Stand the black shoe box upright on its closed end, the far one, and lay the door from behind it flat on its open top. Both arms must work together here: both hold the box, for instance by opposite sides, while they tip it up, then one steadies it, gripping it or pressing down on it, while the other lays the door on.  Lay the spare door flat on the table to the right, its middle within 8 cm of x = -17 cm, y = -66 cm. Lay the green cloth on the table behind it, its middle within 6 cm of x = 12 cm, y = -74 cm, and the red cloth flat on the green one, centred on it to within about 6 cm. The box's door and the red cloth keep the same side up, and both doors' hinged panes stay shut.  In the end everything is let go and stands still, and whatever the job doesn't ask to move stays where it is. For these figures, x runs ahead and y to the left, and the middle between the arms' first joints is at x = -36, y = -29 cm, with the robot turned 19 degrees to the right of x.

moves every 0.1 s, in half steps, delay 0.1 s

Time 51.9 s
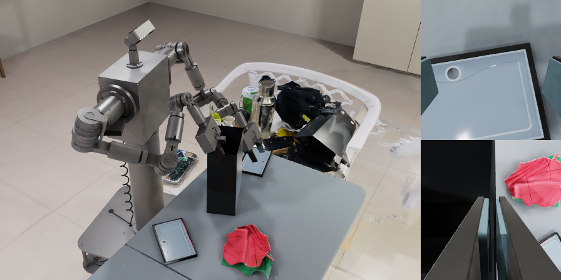C534 R514773616548587488482496402004e463751580 L560831698547586478456501410080e501785770

L482480492497490497500e472520476
L492490496e480514486
L497500497
hold
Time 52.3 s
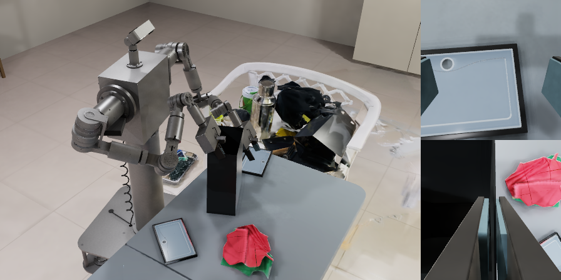C534 R514773616548587488482496402004e463751580 L557829696549585478460499408080e498787766

hold
L515508499502498506500
L529518498505496513500
L551530494509494520500
L569542492512492528500
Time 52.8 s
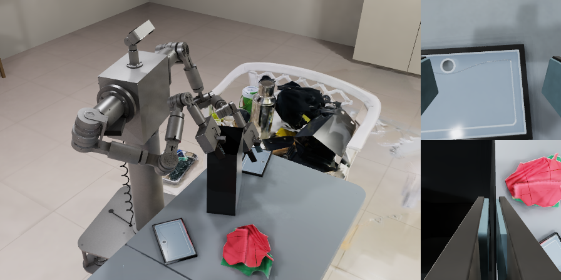C534 R514773616548587488482496402004e463751580 L563834696540590484462500407080e503783761

L571542490510492528500
L566540489511494524500
L542536492507496513500
L523532494501498504500
